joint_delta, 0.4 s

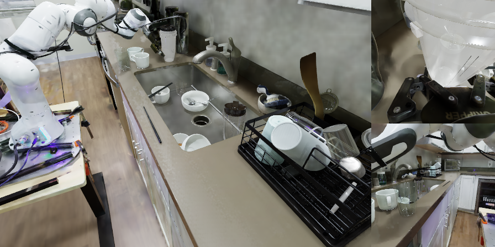R joints 29 54 9 -58 -60 95 -66, 732 252 44, 36 -71 -61, -89 -46 2, 80. Camera 298 -952 499, 33 71 -62, 91 -42 0

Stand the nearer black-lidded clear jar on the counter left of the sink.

R510516493524495498505460
